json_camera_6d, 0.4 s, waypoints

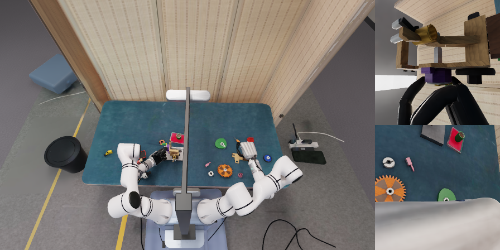R 310 153 1203, -63 11 77, -6 -99 9, 0, tips -19 101 109, -41 104 141, -35 73 84, -48 74 69, -61 80 56. L -138 153 1278, 49 -87 -1, 0 -2 100, 44, tips 30 87 120, 52 127 139, 44 73 82, 57 75 69, 70 80 55. Camera 1303, 1 -54 -84
{"right": {"position": [0.310, 0.153, 1.203], "rotation": [-0.776, -0.011, -0.631, -0.061, -0.994, 0.093], "gripper": 0.000, "thumb": [-0.019, 0.101, 0.109], "index": [-0.041, 0.104, 0.141], "middle": [-0.035, 0.073, 0.084], "ring": [-0.048, 0.074, 0.069], "little": [-0.061, 0.080, 0.056]}, "left": {"position": [-0.138, 0.153, 1.278], "rotation": [0.873, 0.488, 0.009, -0.001, -0.017, 1.000], "gripper": 0.044, "thumb": [0.030, 0.087, 0.120], "index": [0.052, 0.127, 0.139], "middle": [0.044, 0.073, 0.082], "ring": [0.057, 0.075, 0.069], "little": [0.070, 0.080, 0.055]}}

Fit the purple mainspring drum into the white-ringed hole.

{"right": {"position": [0.309, 0.153, 1.203], "rotation": [-0.771, -0.014, -0.637, -0.057, -0.994, 0.091], "gripper": 0.000, "thumb": [-0.020, 0.101, 0.109], "index": [-0.041, 0.103, 0.140], "middle": [-0.035, 0.073, 0.084], "ring": [-0.048, 0.074, 0.069], "little": [-0.061, 0.080, 0.056]}, "left": {"position": [-0.136, 0.155, 1.278], "rotation": [0.871, 0.487, 0.060, 0.010, -0.141, 0.990], "gripper": 0.000, "thumb": [0.030, 0.087, 0.120], "index": [0.052, 0.127, 0.139], "middle": [0.044, 0.073, 0.082], "ring": [0.057, 0.075, 0.069], "little": [0.070, 0.080, 0.055]}}
